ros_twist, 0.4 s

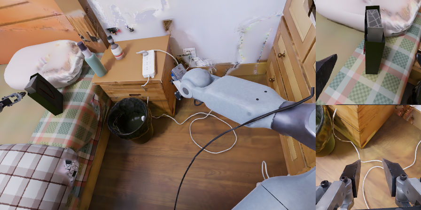R 601 -253 493, 54 17 -82, 39 -92 7, 31. L 645 463 727, 83 17 -53, 20 -98 0, 101. Camera 75 -248 1186, 58 14 -81, -13 -96 -26

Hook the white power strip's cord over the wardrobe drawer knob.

right_twist: {linear: {x: -0.072, y: -0.076, z: -0.078}, angular: {x: -0.18, y: 0.16, z: 0.41}}
right_gripper: {position: 0.030}
left_twist: {linear: {x: 0.000, y: 0.000, z: 0.000}, angular: {x: 0.00, y: 0.00, z: 0.00}}
left_gripper: {position: 0.101}
